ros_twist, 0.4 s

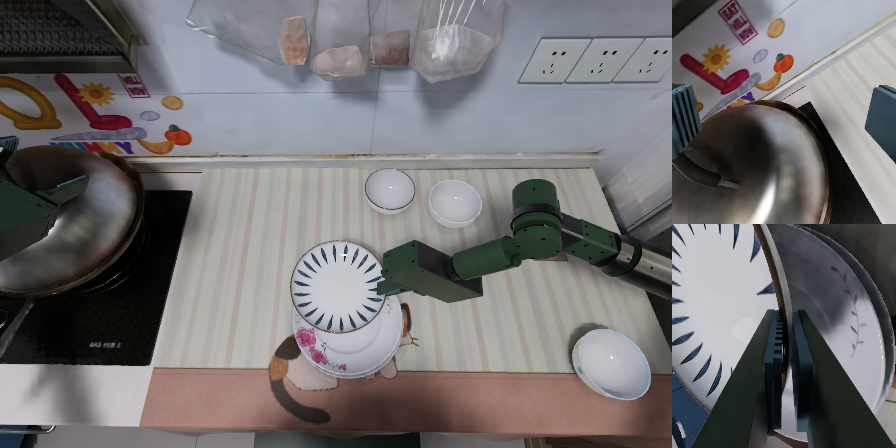R 397 -93 91, 6 58 -81, -9 -81 -58, 5. L 456 365 372, 79 -3 -61, -34 -85 -41, 86. Camera 183 -15 718, 49 2 -87, 2 -100 -1

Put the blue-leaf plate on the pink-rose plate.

right_twist: {linear: {x: -0.086, y: -0.039, z: -0.016}, angular: {x: -0.01, y: 0.00, z: 0.23}}
right_gripper: {position: 0.000}
left_twist: {linear: {x: 0.000, y: 0.000, z: 0.000}, angular: {x: 0.00, y: 0.00, z: 0.00}}
left_gripper: {position: 0.086}
